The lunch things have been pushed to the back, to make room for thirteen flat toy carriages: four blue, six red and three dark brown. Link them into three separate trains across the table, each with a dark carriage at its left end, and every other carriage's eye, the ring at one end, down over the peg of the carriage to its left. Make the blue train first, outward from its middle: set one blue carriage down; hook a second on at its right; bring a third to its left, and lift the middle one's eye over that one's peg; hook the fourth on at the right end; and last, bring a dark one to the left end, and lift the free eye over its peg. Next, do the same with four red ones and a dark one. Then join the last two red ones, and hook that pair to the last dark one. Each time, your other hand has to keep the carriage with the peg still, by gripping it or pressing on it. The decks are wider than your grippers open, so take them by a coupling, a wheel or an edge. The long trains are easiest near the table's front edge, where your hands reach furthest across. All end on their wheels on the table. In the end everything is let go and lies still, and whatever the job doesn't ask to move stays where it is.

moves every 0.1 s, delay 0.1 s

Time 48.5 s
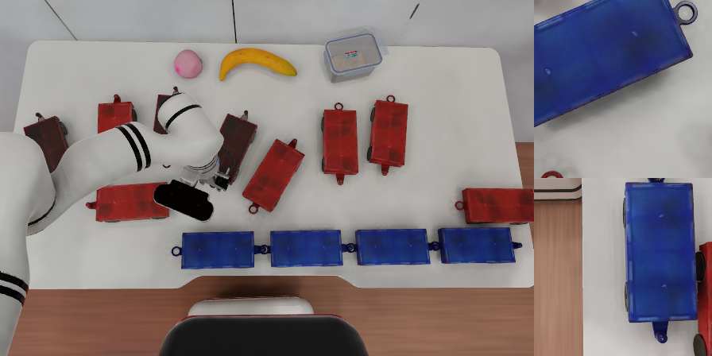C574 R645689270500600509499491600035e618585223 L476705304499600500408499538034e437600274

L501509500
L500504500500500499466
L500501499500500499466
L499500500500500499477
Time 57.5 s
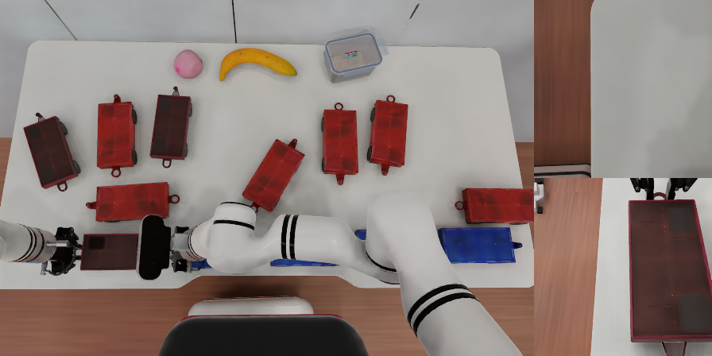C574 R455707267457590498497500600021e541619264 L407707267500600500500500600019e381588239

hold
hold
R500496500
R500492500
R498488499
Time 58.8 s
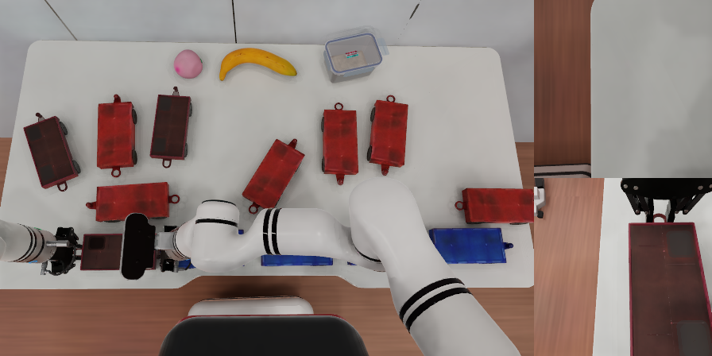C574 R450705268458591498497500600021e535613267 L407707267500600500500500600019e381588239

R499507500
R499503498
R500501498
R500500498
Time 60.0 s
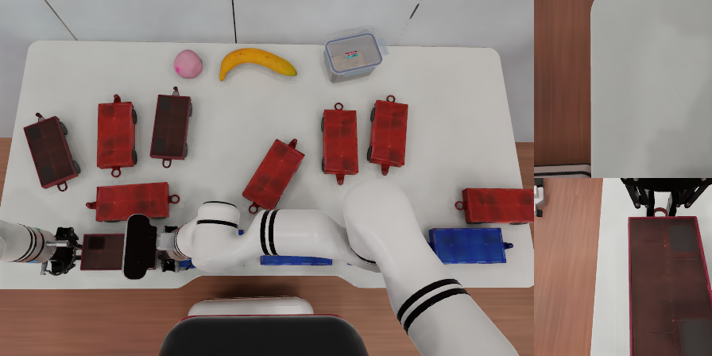C574 R450706268457590498497500600021e534613266 L407707267500600500500500600019e381588239

R500500500500500500513
hold
hold
hold
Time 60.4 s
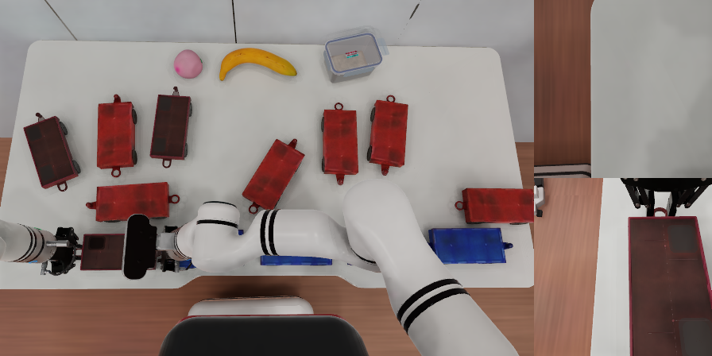C574 R450706268457590498497500600034e535612267 L407707267500600500500500600019e381588239

hold
R503493500 L500500500500501500518
R506486500 L500500500500501500518
R513475502 L500491500500500500515
R518466504 L500483500
R528471510498507497500e523477518 L499470502
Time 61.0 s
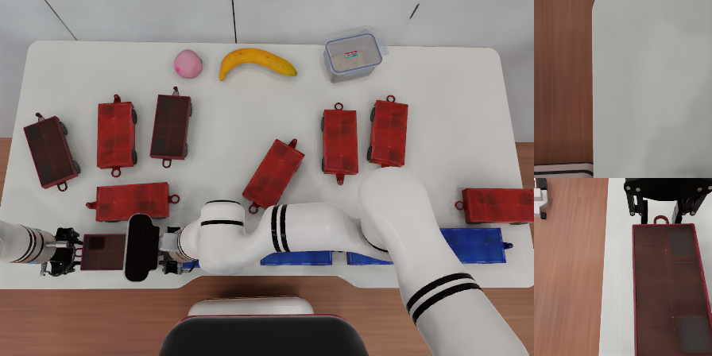C574 R454697266457590497497501600034e540608271 L407704266501600500501500600035e381585239

R536480515496513495500e525480515 L500461502
R549488521493520493500 L514468507500494501500
R559491524490527492500 L528479511500489501500
R566493527490530491500 L551487517501487499500e513517526
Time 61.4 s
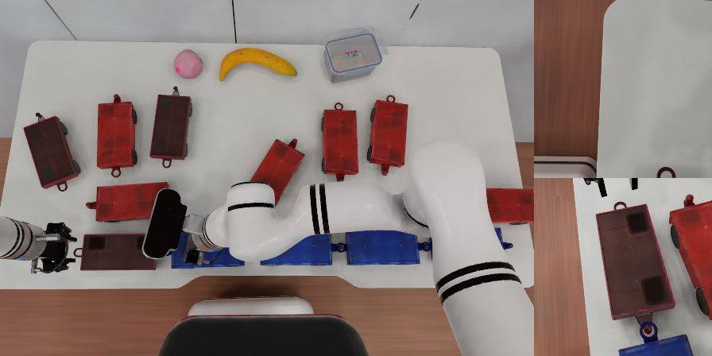C574 R472691273465594499526511596034e552602275 L413693268500600500490500600035e383580242

R566493525490531491500 L563490519501484500500e522527536
R567494525491531490500e540497496 L570493519500483499500
R567495525492532490500e537498493 L571493520500484499500
R567497524493532491500 L570493521500483499500
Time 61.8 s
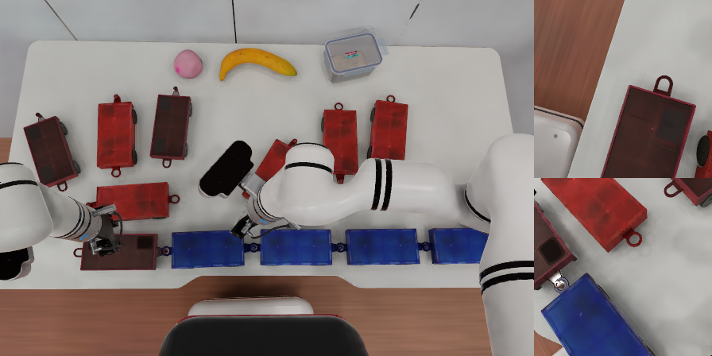C574 R499688283477597499567516572034e568599275 L438689277500600500462500592035e394588256

R567497524494532491500 L572493519500483499500
R566497524495533491500 L571495518500482500500
R566498525496533490500 L571495517500482500500e563519527
R565499524497532491500e523498490 L572496516499483499500e565516520
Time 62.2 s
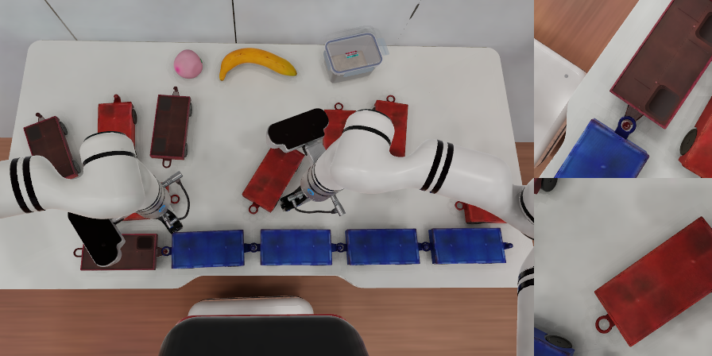C574 R525687293490599500594510533034e580597272 L465687286500600501436499577035e416595270

R563498523498531491500e520500489 L571497515499483499500
R548500515499523493500 L569497515500482500500
R531500511500515496500 L567497514500483500500
R514500505500507499500 L551498508499488500500
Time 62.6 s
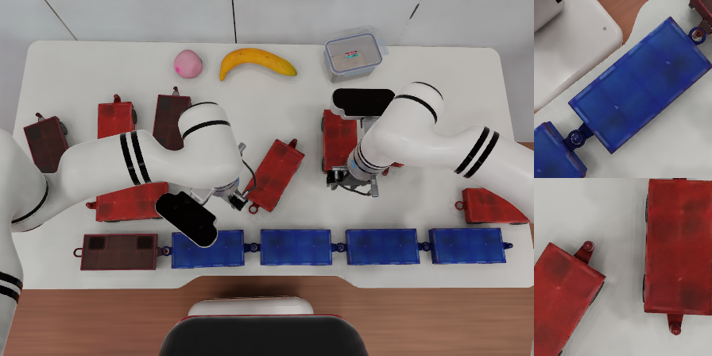C574 R544687300499600500600501500034e586596269 L491686294500600501417499556035e440597275

R506500502 L536498504499493499500
L517499501500497500500
L507499499
hold
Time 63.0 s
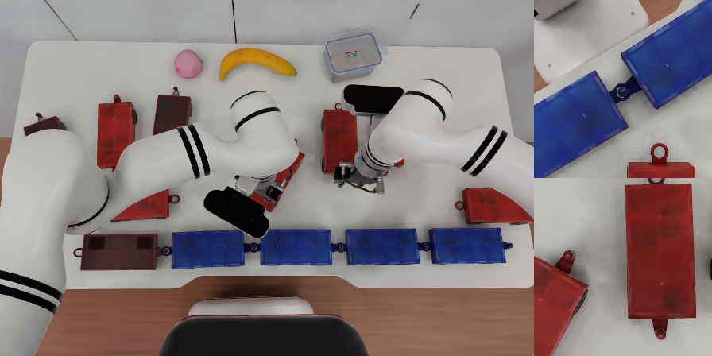C574 R546687300499600500600501498034e587596269 L501686295500600500414500550035e452597274

hold
hold
R500506504 L497506496
R500512508 L495512492
R500523511 L492523486
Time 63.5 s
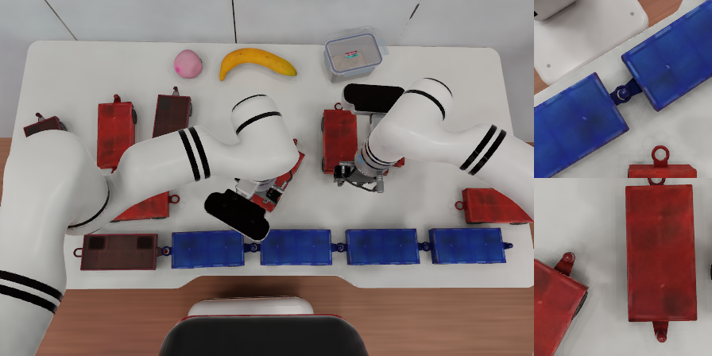C574 R546689302499600500600501497034e585597269 L499688293500600500414500551035e451599274

R499531514 L491531483
R498534509 L493535487
R497534503 L497535494
R498529499 L500529499
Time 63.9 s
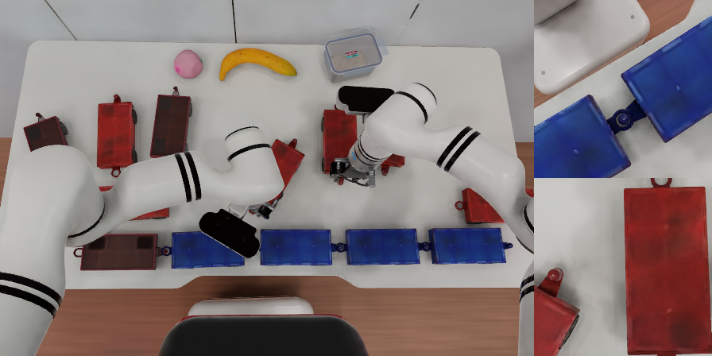C574 R546702306499600500600501498034e581603269 L497701289500600501414500551035e449605272

R499524498 L502523500
R498514499 L503514501
R499508499 L502508500
R500504500500499499466 L501503500500500500465e502495502
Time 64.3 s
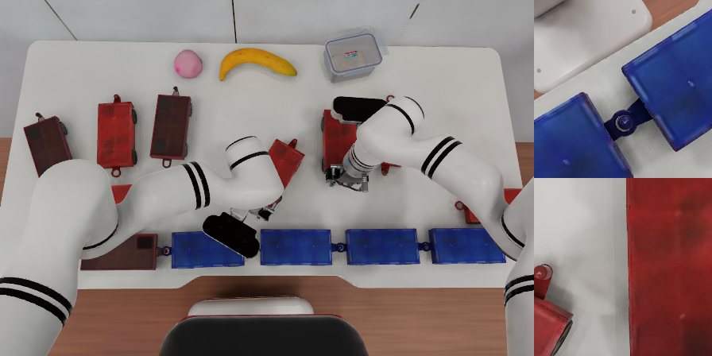C574 R545708306499600500600501498034e578607269 L497707289500600500414500550035e452608270

R500502500500500499466 L500501500500500500465e501493504
R499500500500500500478 L501499502500500499477
R500500501500500500489 L500499502500500499480
R500500501500500500489 L500499501500500500480
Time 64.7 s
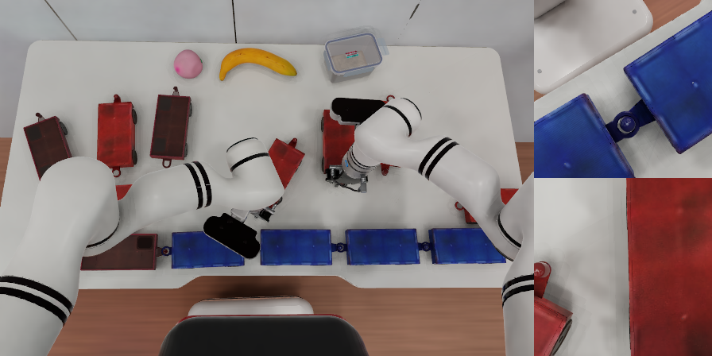C574 R546709306500600500600500498012e578607269 L498708289500600500414500551021e452607270

R500500500500500500489 L499499501500499500480
L500500501
hold
hold
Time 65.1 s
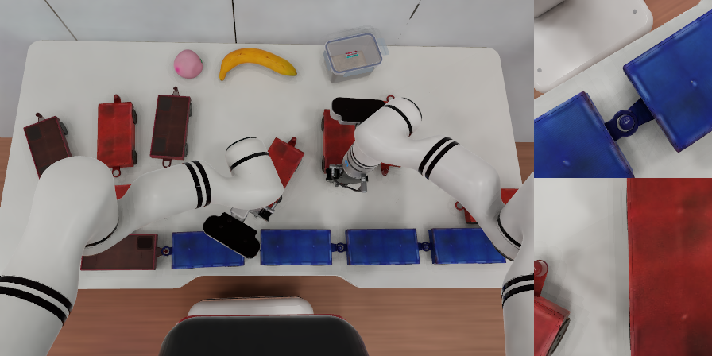C574 R546709306500600500600500498013e579606269 L497708290500600500414500550021e451606271

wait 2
R501493499500498500490 L498494500500503500490
R502486499500496500490 L496489499500506500490
R513473495501486500490 L486487501500519500490
R522463490501476499490 L478487502500531500490
R534466486500468499490 L472492505501538501490
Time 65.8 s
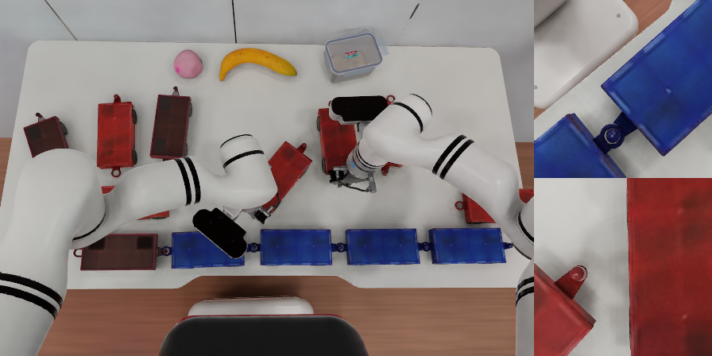C574 R549699303499600500598501519013e585601267 L494703289501600500431501573021e446604272

R539472486500461499490 L472497506501542501490
R541484486500459499490 L476501506500541500490
R538492488500459499490 L479503507500538500490
R535499489500460499490e522496480 L486509505500525500490
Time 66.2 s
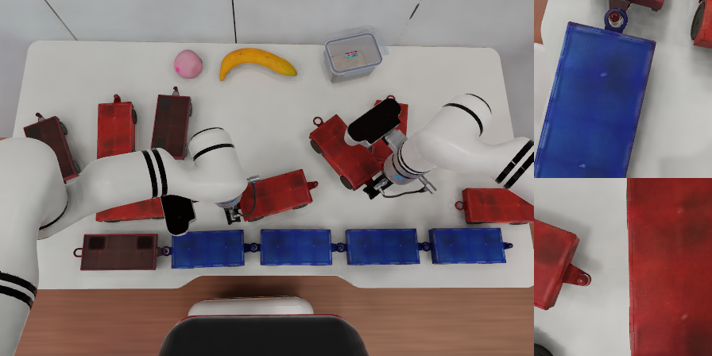C574 R563692297500600500568500573013e597594262 L484703291500600500487500599021e439602274

R532501491500459500490e519499480 L492514503500514500490
R529505491500461499490 L498512500500506500490
R525506493500463500490 L500508499
R516506496500472500490 L500504500
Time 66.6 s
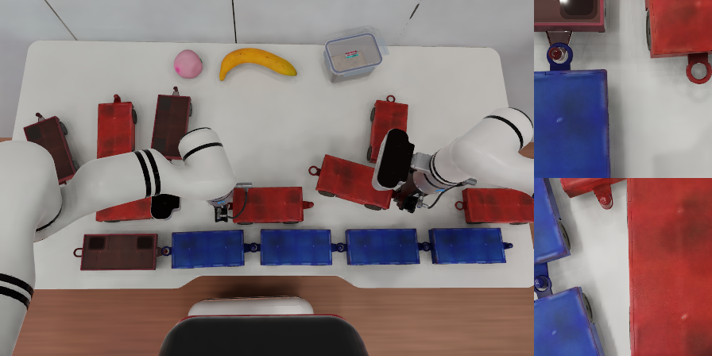C574 R574693294500600500513500599013e603592256 L482707292501600500499500600021e437603273

R513505497500483500490
R505502499501492500490
R504501499
hold
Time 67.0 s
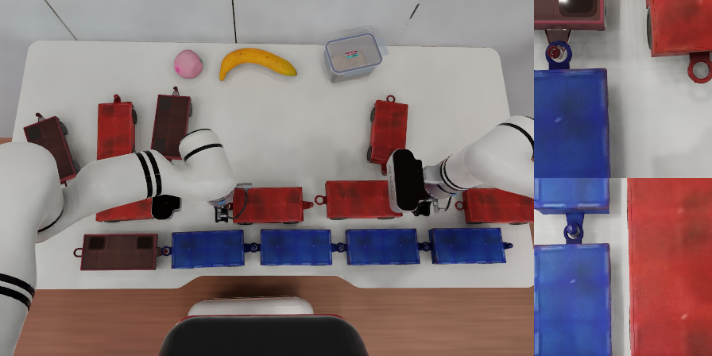C574 R577694294500600500498500600013e605592254 L482707292500600500499500600021e438603273

hold
hold
R499505501
R496509501
R493518501
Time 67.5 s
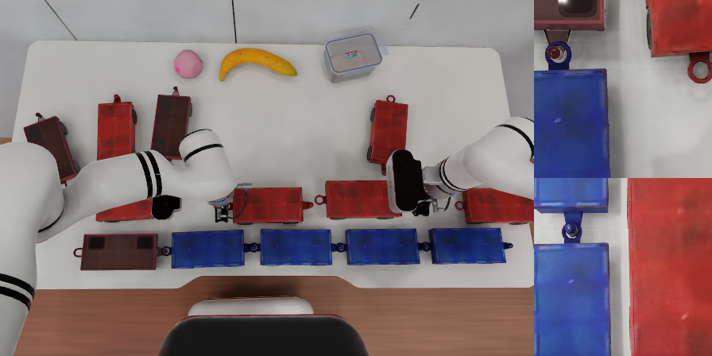C574 R576696294501600500498500600013e604593254 L482707292500600500499500600021e438603273

R491523501
R493523500
R496521500
R499517500
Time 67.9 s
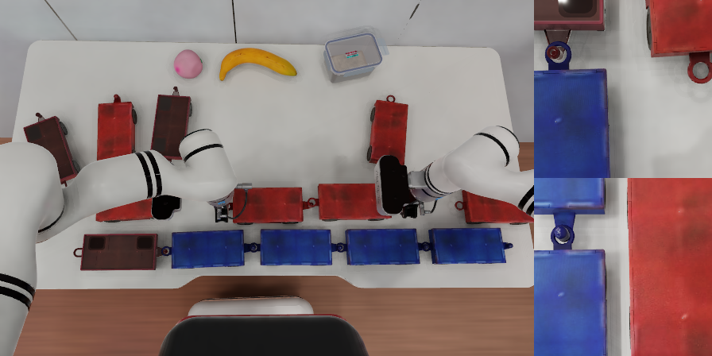C574 R574704294501600501498499600013e601598255 L482707292500600500499500600021e438603273

R499515499
R499510499
R500507499
R500503500
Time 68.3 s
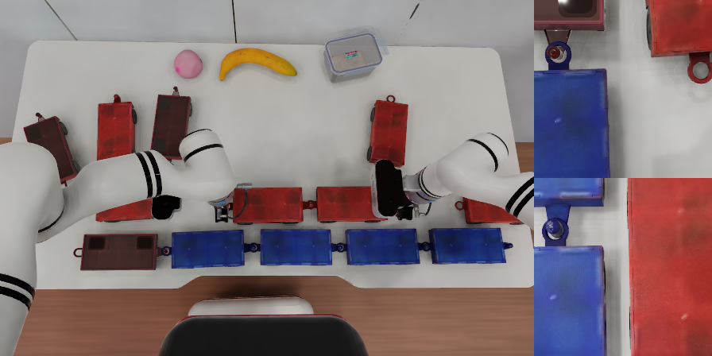C574 R574709294500600501498499600013e600601255 L482707292500600500499500600021e438603273

hold
hold
hold
R500501500499500500523
R500501500499500500523
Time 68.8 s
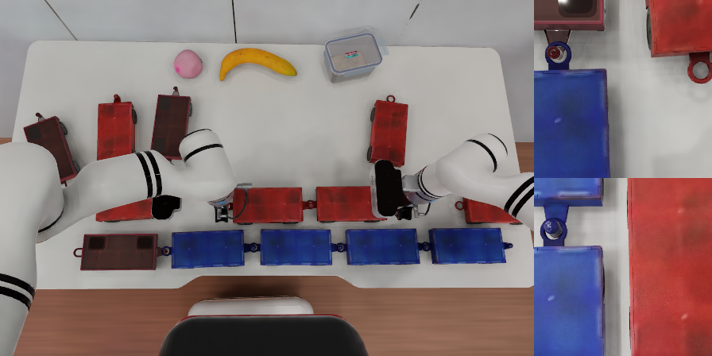C574 R574709294500600500498500600015e600601255 L482707292500600500499500600021e438603273

R499500500500500500520
R499500500500500500505
hold
hold
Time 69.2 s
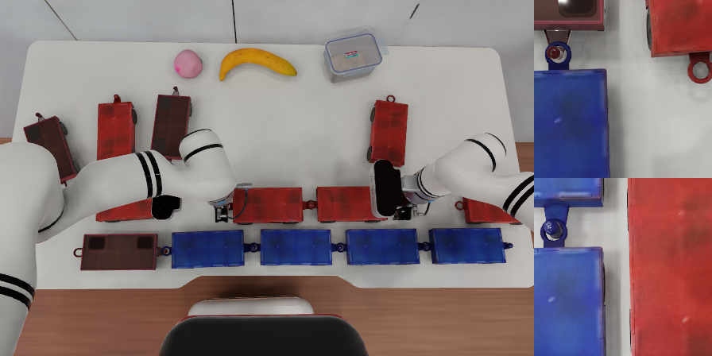C574 R574709294500600500498500600035e600601255 L482707292500600500499500600021e438603273

hold
R500492500 L500500500500500500515
R500485500 L500500500500500500515
R500471502 L500492500500500500513
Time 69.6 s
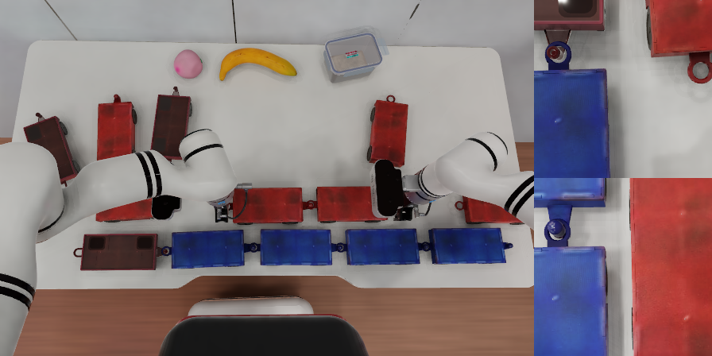C574 R574706294500600500498500600035e601599255 L482707292500600500499500600032e437603273

R500461501 L500484500
R506462502 L500471502
R512467502 L499462502500501500500
R515478501 L495467503501511500500
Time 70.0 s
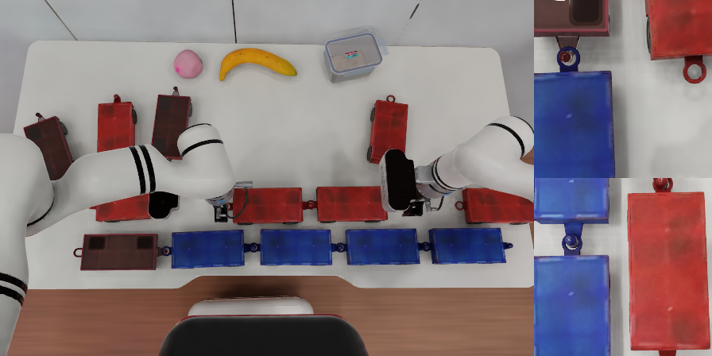C574 R575692294500600500498500600035e604592254 L483698291501600499500501600035e435599275

R514486501 L491477504501520500500
R509494499 L486486503500532501500
R504498500 L483490504500541500500
L480493503501544500500
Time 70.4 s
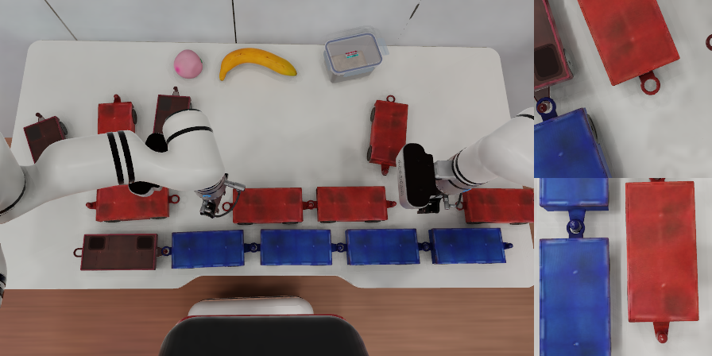C574 R579689294500600500498500600035e606588253 L478691292500600500546500589035e430593276

L479493503501544500500
L480493503500545500500e482497497
L481494503500545500500e483498496
L480495502500544501500
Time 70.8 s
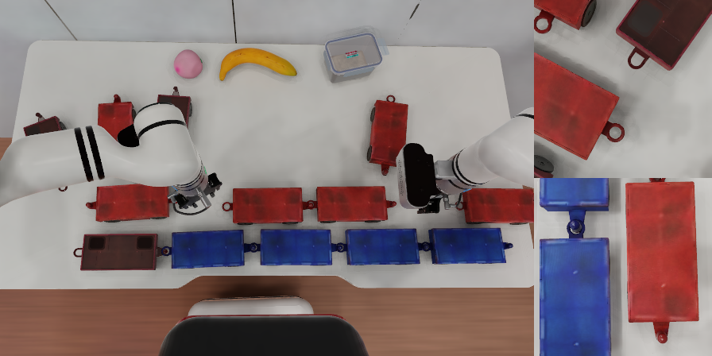C574 R579689294500600500498500600035e606588253 L471689293501600500592499538035e424590275

L480495503500544501500
L480495503500545500500
L480496502500545500500
L480496502500544500500
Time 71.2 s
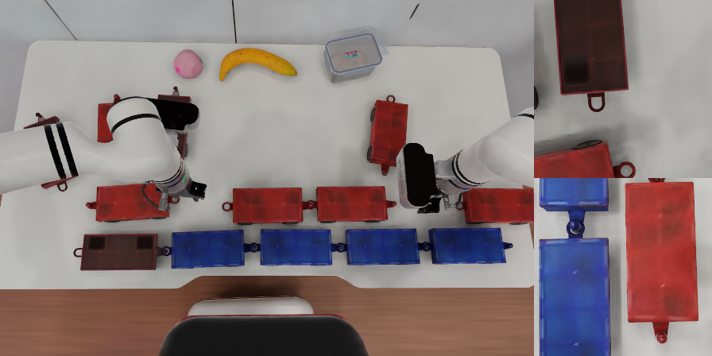C574 R579689294500600500498500600035e606588253 L463687294500600500595500470035e418588274

L481496502500544500500
L480497502500545500500e483499493
L480498502500545500500e483501492
L480498502500542500500
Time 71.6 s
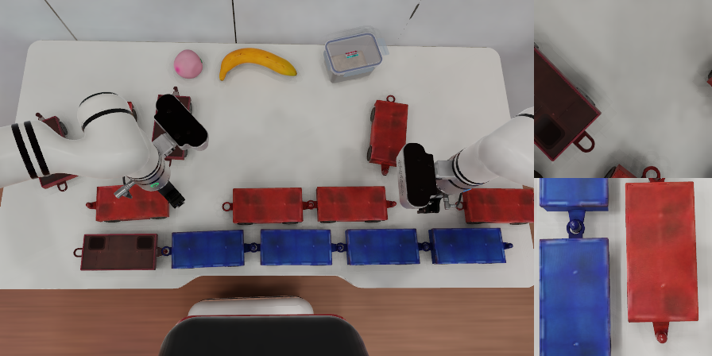C574 R579689294500600500498500600035e606588253 L456686294500600500553500415035e412586272

L481498502501541500500
L487498502501529500500
L490499501500518500500
L495499501500509500500
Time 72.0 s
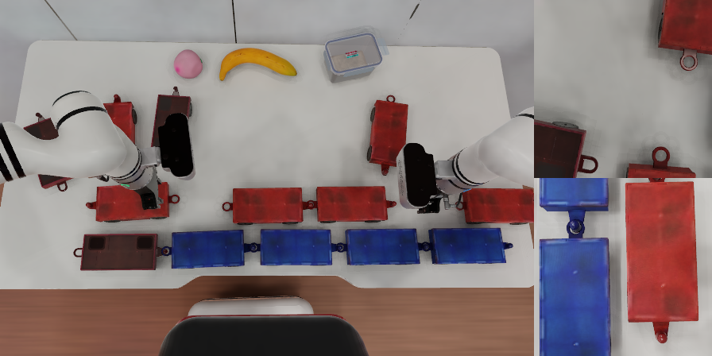C574 R579689294500600500498500600035e606588253 L450686295501600501509501400035e408585270

L497499500
hold
hold
L504505501
L509511501
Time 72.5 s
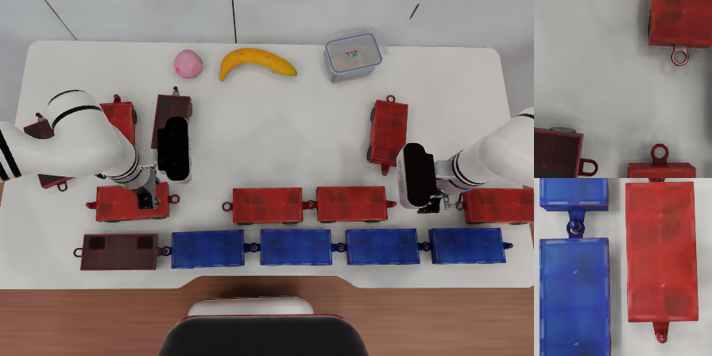C574 R579689294500600500498500600035e606588253 L450686295500600501508501400035e409586270

L517523501
L521531501
L516534499
L510534498
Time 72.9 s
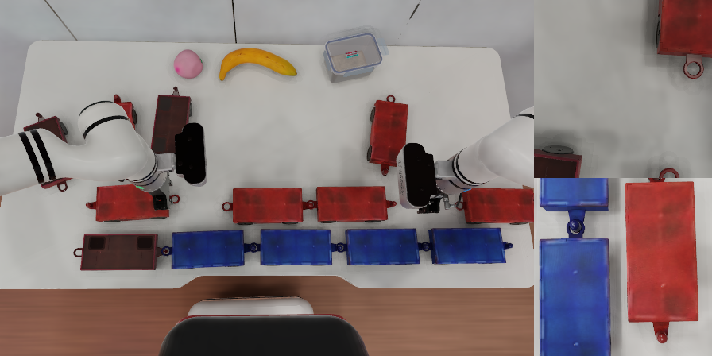C574 R579689294500600500498500600035e606588253 L456697296500600501508501400035e414592271

L502529498
L500523497
L499514499
L499508498
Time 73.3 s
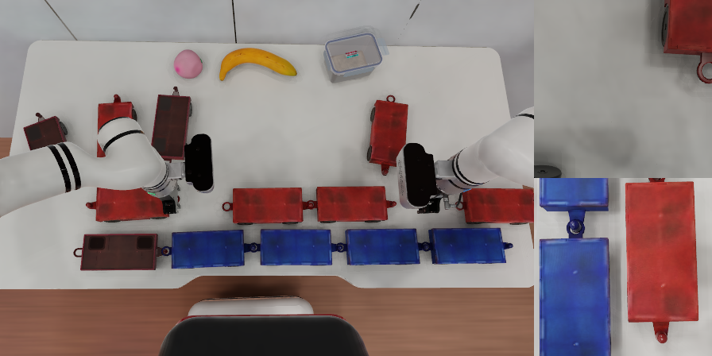C574 R579689294500600500498500600035e606588253 L456707296500600501508501400035e417598271

L500503499500500500466
L500502499499500500465
L500501500500500500477
L501500499500500500480
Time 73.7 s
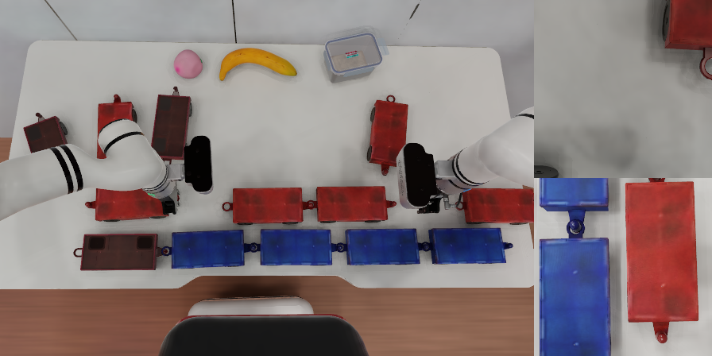C574 R579689294500600500498500600035e606588253 L456707296500600501508501400021e417599270

L501500499500500500480
L500500499500500500480
hold
L500493500
